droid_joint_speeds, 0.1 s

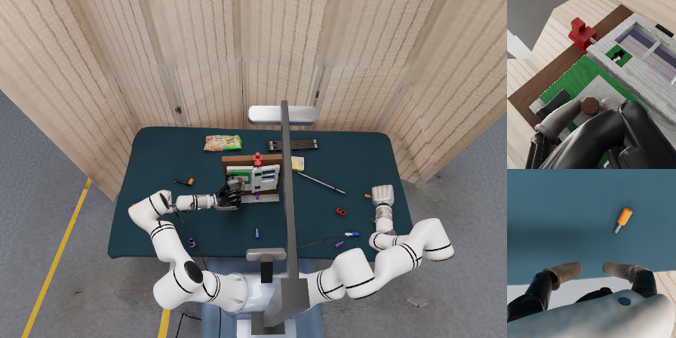R joints 22 -64 9 -96 -42 64 -56, 379 -526 107, 12 -42 -90, 99 -1 14, 25, tips 14 95 118, 4 120 150, -8 78 94, -25 82 77, -43 76 77. L joints -62 -83 19 -55 117 76 143, 423 88 228, 76 -47 45, 0 -69 -72, 21, tips 18 96 114, 44 115 141, 34 75 79, 51 74 70, 61 80 51. Camera -129 49 1255, 51 -2 -86, -2 -100 0

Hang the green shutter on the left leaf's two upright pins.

[-0.01, -0.36, -0.05, -0.30, 0.16, 0.63, -0.56, 0.76, 0.000, 0.000, 0.000, 0.000, 0.000, 0.000, 0.000, 0.000, 0.000, 0.000, 0.000, 0.000, 0.000, 0.000, 0.000, 0.09, 0.01, 0.02, -0.07, 0.02, 0.02, 0.11, 0.73, 0.004, -0.003, 0.009, 0.000, 0.000, 0.000, 0.000, 0.000, 0.000, 0.000, 0.000, 0.000, 0.000, 0.000, 0.000]
